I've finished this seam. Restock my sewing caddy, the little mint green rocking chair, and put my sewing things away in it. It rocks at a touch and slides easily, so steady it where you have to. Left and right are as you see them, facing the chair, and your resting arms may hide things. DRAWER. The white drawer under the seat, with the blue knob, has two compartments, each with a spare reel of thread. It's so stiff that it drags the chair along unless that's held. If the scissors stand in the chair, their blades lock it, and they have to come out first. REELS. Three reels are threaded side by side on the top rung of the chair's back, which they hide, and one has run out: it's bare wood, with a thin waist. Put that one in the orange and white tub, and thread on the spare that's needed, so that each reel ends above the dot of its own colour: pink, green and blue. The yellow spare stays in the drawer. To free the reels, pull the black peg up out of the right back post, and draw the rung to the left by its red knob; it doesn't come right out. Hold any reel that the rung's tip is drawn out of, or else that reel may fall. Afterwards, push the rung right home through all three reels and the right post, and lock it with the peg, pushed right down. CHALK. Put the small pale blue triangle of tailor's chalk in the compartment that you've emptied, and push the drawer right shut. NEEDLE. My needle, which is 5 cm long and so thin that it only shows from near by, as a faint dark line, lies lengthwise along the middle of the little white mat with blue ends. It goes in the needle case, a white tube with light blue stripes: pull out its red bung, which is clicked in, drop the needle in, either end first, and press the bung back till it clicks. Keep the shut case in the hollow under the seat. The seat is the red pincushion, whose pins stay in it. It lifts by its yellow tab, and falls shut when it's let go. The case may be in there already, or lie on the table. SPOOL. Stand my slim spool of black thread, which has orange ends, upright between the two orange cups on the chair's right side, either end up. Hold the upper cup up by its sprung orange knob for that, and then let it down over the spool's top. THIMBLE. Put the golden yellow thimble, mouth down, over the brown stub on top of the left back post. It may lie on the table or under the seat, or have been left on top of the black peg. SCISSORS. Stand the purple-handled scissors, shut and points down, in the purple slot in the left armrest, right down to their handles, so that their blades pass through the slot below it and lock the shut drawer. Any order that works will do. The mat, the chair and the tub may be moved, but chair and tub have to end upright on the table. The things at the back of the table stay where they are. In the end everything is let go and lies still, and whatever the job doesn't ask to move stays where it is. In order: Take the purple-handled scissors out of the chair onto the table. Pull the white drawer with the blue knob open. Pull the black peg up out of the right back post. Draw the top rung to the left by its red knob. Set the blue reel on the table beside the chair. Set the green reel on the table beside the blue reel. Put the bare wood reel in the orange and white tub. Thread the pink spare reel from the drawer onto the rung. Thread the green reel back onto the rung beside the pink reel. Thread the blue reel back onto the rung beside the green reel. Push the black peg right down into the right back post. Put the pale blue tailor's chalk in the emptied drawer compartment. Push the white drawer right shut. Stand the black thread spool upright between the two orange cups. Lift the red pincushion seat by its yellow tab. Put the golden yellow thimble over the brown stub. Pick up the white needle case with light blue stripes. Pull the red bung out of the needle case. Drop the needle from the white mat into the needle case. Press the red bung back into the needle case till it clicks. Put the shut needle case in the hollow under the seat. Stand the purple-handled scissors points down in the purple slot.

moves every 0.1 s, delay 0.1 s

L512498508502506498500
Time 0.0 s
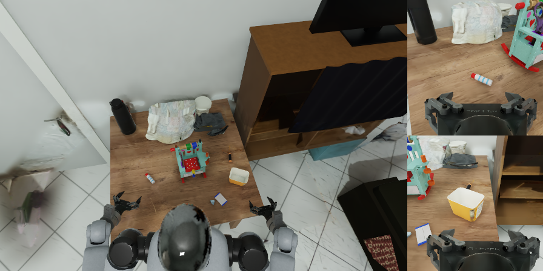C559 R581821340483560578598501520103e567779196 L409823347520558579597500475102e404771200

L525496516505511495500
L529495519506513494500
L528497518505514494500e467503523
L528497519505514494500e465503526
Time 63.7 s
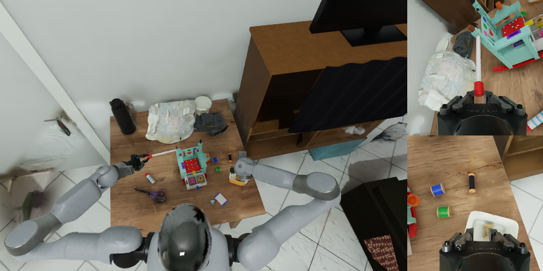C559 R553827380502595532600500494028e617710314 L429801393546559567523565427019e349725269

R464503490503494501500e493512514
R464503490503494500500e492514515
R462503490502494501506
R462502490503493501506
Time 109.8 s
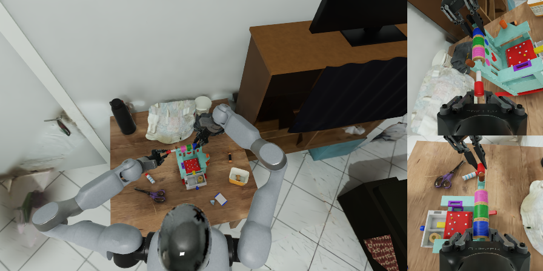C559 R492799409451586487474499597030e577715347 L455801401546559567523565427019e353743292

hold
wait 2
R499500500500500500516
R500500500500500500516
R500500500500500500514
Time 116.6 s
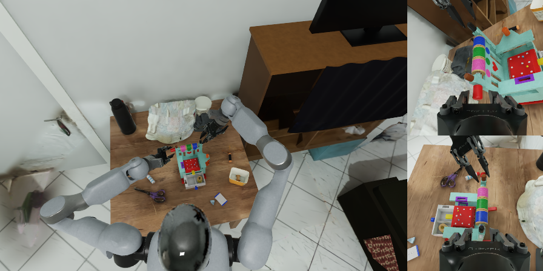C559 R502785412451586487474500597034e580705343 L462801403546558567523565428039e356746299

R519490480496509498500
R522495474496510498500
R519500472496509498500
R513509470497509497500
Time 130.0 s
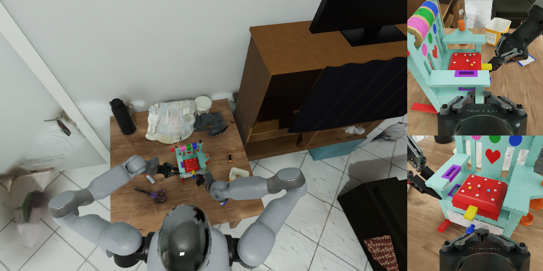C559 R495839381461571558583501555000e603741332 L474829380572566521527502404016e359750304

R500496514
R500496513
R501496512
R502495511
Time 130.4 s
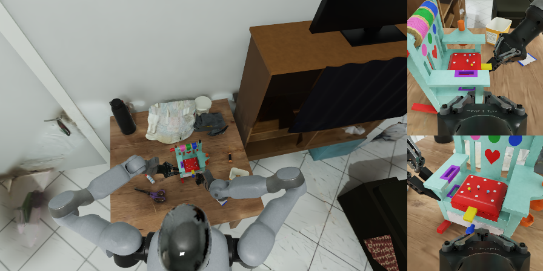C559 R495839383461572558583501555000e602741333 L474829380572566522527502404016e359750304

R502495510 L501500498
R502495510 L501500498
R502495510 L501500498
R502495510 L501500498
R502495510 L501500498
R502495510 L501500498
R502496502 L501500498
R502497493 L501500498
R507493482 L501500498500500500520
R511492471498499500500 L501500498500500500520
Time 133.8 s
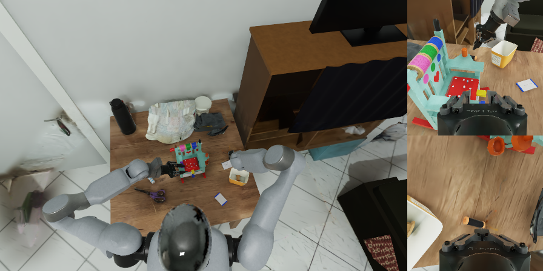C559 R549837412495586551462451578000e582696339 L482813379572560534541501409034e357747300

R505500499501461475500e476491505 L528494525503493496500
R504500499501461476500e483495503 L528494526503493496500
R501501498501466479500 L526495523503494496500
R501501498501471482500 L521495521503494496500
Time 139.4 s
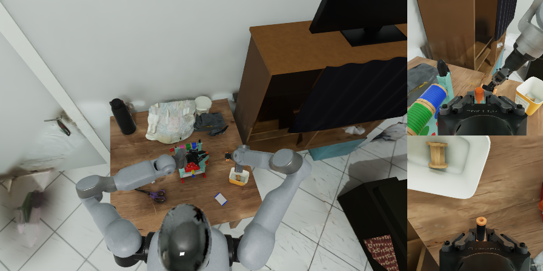C559 R542840413477588540403475500018e592704337 L513809403570549553560501420018e376757326

R486492497495501516490 L500498501
R485492496495501516490
R487493496494501516490
R485493496494500516490
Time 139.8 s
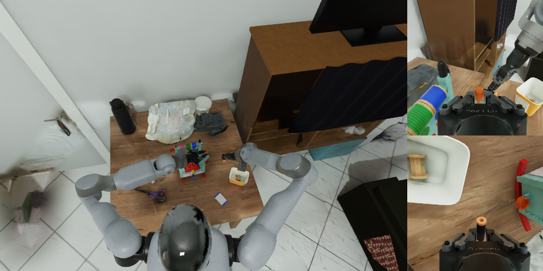C559 R536837410457584533412453503018e598708333 L513808403570549553560501420018e376756327

R493496500488516515490
R499499502481531514490e515517491
R499499501479534514490e516517490 Le500492503
R498498501479535514490 Le500491504
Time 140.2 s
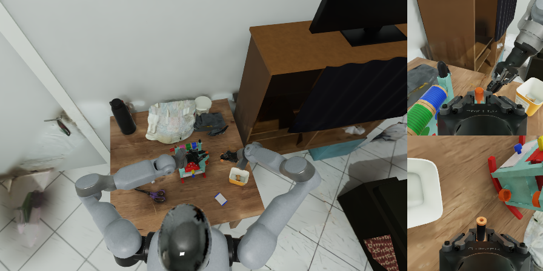C559 R534836409448580530426441532018e603712331 L513808403570549553560502420018e376755327

R499499502478535513490
R498498501478534514490
R499499502479534513490e513519491
R500500502478534513490e514521489
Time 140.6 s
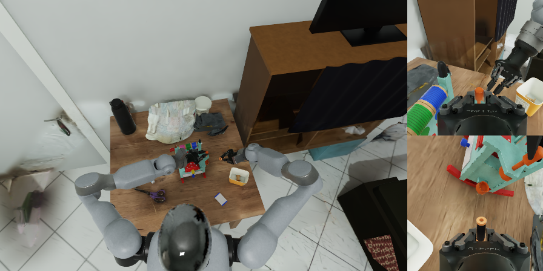C559 R534836409448580531474451583018e607718328 L513808403570549553560501420018e376753328

R491495498483519515490
R486493495488504515490
R486493496490499515490
R486493497490499514490
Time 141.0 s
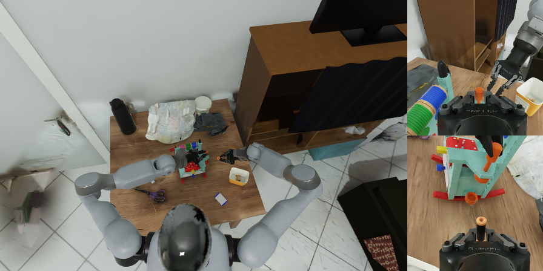C559 R531835407440576525501470595018e610724326 L513808403570549553560502420018e376753328

R486493496490499514490 Le500494503
R485493496490499515490 Le500493503
R485495496490499515490
R485495496490499514490e493529505
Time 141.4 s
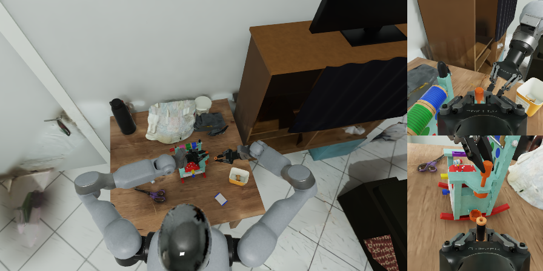C559 R524832404422562511504488599018e608732329 L513808404570549553560501420018e376751329

R484496498492499512490e493526504
R483496500493500511490
R483498500496500505490
R485499501
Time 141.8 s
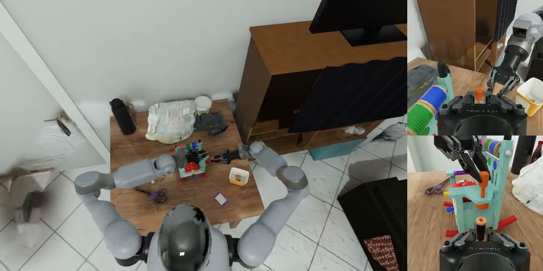C559 R518831402413550503504501600018e605740331 L513808404570549553560502420018e376751329

R486497501
R490497500
R492498501
R492498501
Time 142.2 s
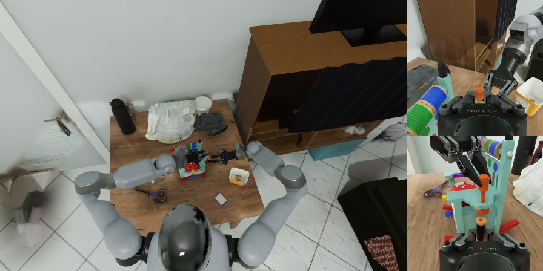C559 R514831402413550503504501600018e603741332 L513808404570549553560502420018e376751329

R491498501
R492498501
R492497501
R492498501e500504499
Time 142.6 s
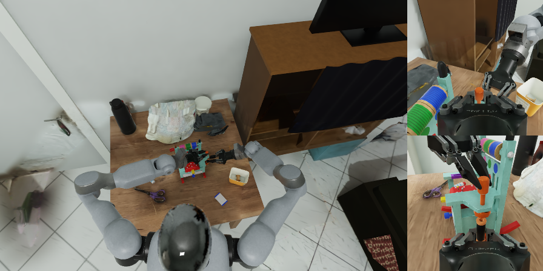C559 R511831402413550503504501600018e603741333 L513808404570549553560502420018e376751329

R493498501e500504499
R495498500 Le500495502
R498499499 Le500495502
hold
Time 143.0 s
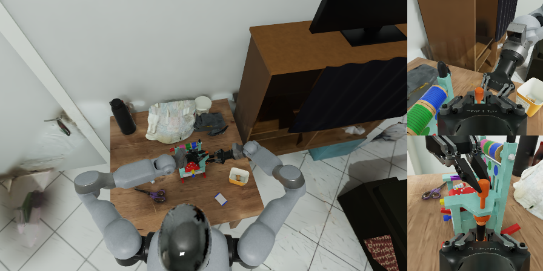C559 R509830402413550503504501600018e602742333 L512808404570549553560502420018e376750329

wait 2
R499500501
R499501502501500501490
R500504502
R501506501
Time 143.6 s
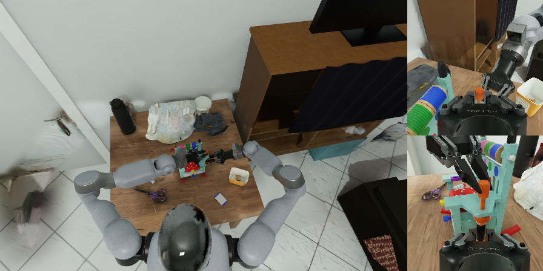C559 R509830403413549503504500600018e602742333 L512808404570549553560502420018e376750329

R500506500
R500506500
R500504500
R500502501
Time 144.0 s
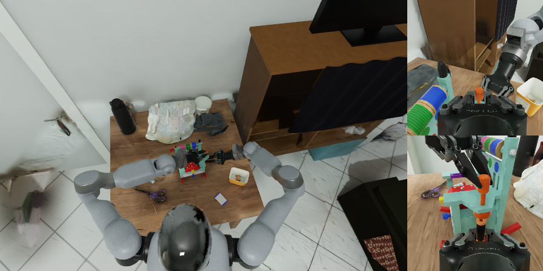C559 R509832403413549503504500600018e602744333 L512808404570549553560502420018e376750329

hold
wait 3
L500505500
L500509500
L500512499
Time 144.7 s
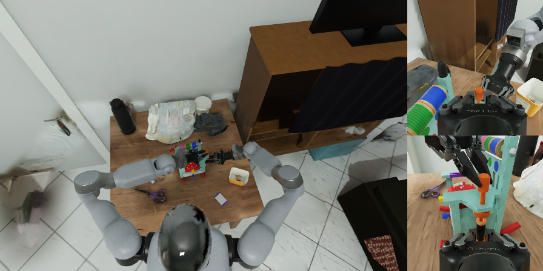C559 R509833403413549503504500600018e601744333 L513809404570548553560502420018e376750329

L500509499
L500508499
L500509499
L500510499
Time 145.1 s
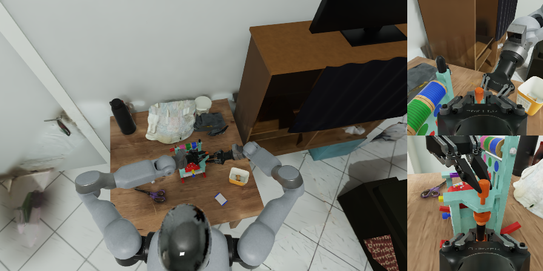C559 R509833403413549503504500600018e601744333 L513811404570548553560502420018e376751329

L500509499
L500509499
L500507499
L500505499
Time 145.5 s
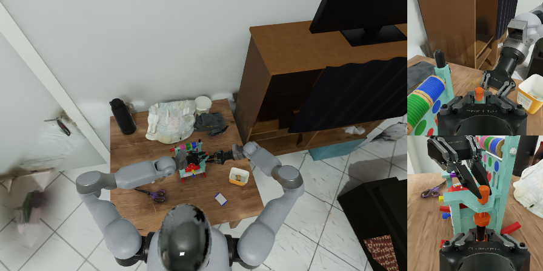C559 R509833403413549503504500600018e601744333 L513813404570548553560502420018e377752329

L500504499
L500504499
L500502499
L500502499
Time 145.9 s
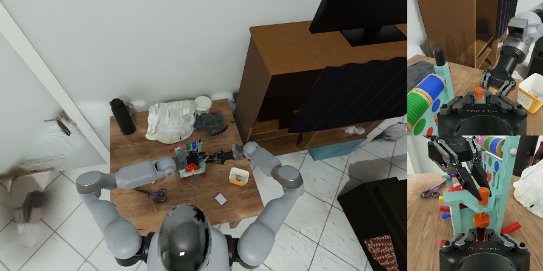C559 R509833403413549503504500600018e601744333 L513814404570548553560502420018e377752329

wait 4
R500500500500500500514 L500500499500500500518
R500500500500500500513 L500500499500500500518
R500500500500500500511 L500501499500500500516
L500500499500500500505
hold
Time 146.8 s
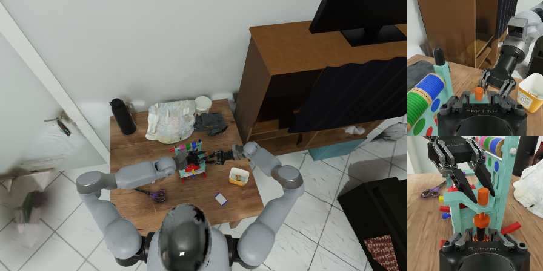C559 R509833403413549503504500600029e601744333 L513814404570548553560502420034e377752329

hold
hold
R512500499 L491489494
R525500499 L483479488500500501500
R524501501 L486479490
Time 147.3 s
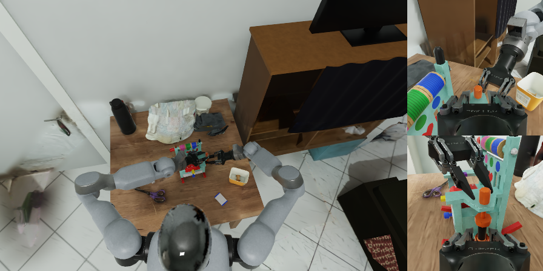C559 R511833402413549502503500600030e602744332 L510813402569549553560502420035e375751328

R516500494500503500500 L489492484501503505500
R509499485500505501500 L485505477500504511500
R503497474500507502500 L483509473500505513500
R493495467500509503500e531498465 L484509472500505512500
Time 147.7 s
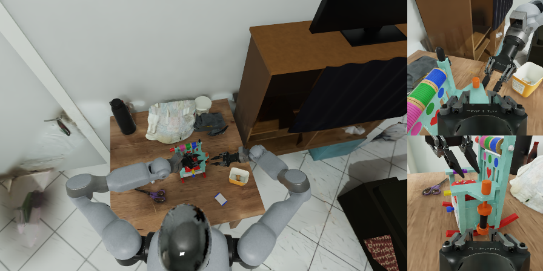C559 R518833400413548509509499600030e609743326 L503811395565556551557508418035e370746324

R485495463500509503500e528501464 L483512472500505513493
R482494465500509504500 L483511472500505513493
R478494469500508504471 L484511472500505512495
R477497472500509504471 L483511472501505512500
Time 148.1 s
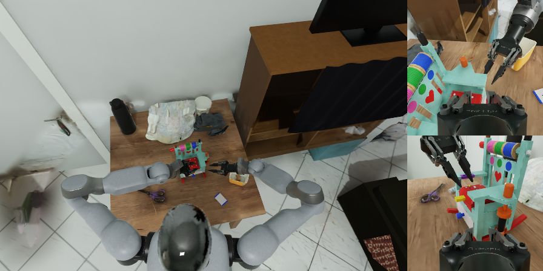C559 R514831388413544522524499597025e618743315 L496816384557568546548518414029e368742322

R472500476500509504481 L483512472500505513500e499480503
R469502478500509504500 L483511472500505513500e503467509
R466502482500509504500 L483511473501505513500
R465503482500508503500e497521498 L482512470500505513500
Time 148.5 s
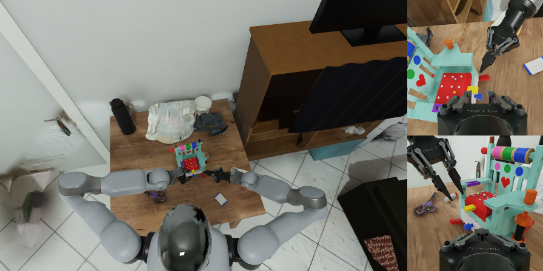C559 R505831382415540534537499593000e621744310 L489821374548576544540525412029e368735323

R468502488500505503500e494521501 L483512470499506513500e517456517
R473500496500504503500 L483512472500506513500e522456518
R480500506 L489507484500503508500
R483499507 L497502493
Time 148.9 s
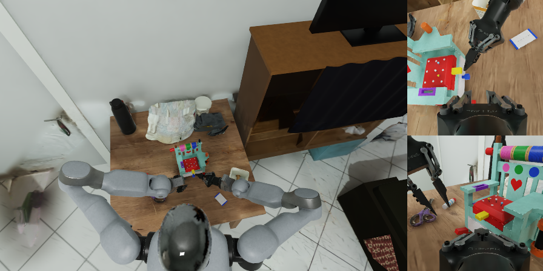C559 R492832379417537543546500589000e618752312 L481826362535585540528532409029e374718329

R491494507 Le509483505
R497490504 Le512477506
R499479503 L498500502
R499470504
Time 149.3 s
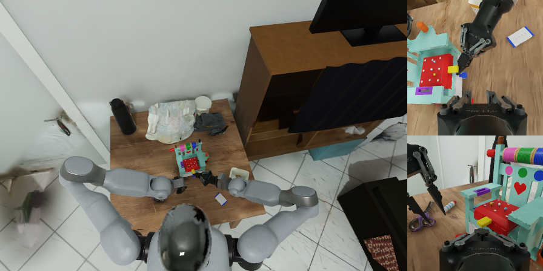C559 R489830380417537543546501589000e617752314 L481827361534585540527532409029e378711332

R498465507e508492491 Le513479505
R497466509e506495492 Le518471507
R497470511499493498500 L498499502
R497474511498485495500
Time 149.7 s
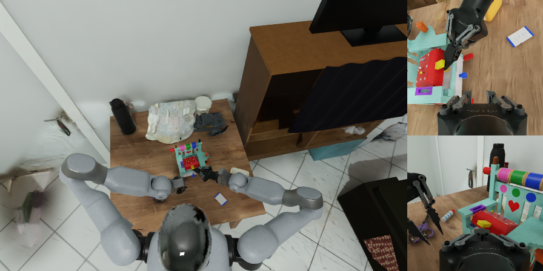C559 R489820383418537543546500589000e619749312 L481826361534585540527532409029e381707333

R499474522500484494500 Le517476505
R500477525500484493500 Le522470506
R499482524500485493500 L498500502
R499484524501488495500e483492522 L498501500
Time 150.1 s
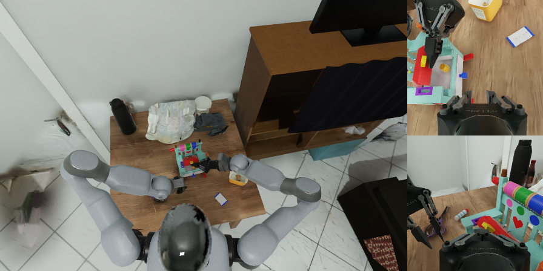C559 R486811386413546517520502598000e614742320 L481826361534585540527532409029e385701334

R500490519501491496500e485496518 Le516480503
R501494514501496497500 Le519477503
R501496511501496497500
R500496509501495497500
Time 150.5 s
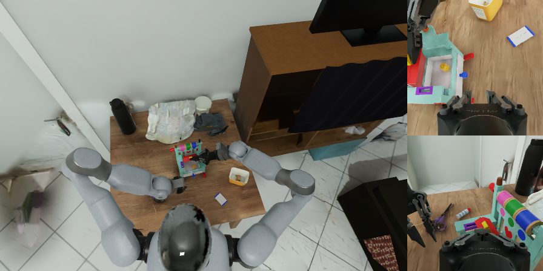C559 R486807392414550508509501600000e609739327 L481827361534585540527532409029e388697334

R499495511501495498500
R500496509501496498500 Le514485502
R501497509501496498500 Le514485502
R500497507500496498500
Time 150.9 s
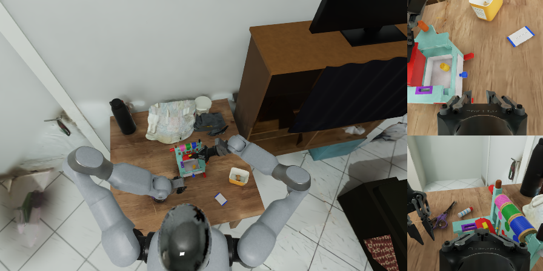C559 R485806394415552501502500600000e605738331 L481827361534585540527532409029e391695335

R500498508500496498500
R501499506501498498500
R501499505
R501500502 Le507493501
